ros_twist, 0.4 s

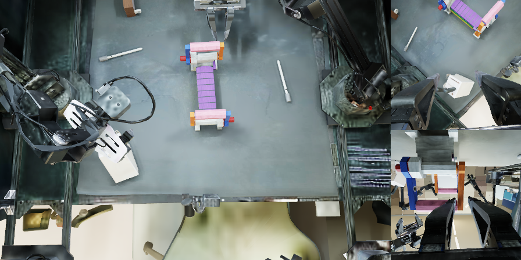R 164 -46 124, -94 -3 -35, 4 -100 -4, 21. L -134 212 300, 39 -28 -88, -69 -72 -8, 62. Camera -291 28 1039, 18 1 -98, -1 -100 -1

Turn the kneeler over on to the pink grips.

right_twist: {linear: {x: 0.000, y: 0.000, z: 0.000}, angular: {x: 0.00, y: 0.00, z: 0.00}}
right_gripper: {position: 0.021}
left_twist: {linear: {x: 0.055, y: -0.097, z: 0.028}, angular: {x: 0.01, y: 0.12, z: 0.31}}
left_gripper: {position: 0.063}
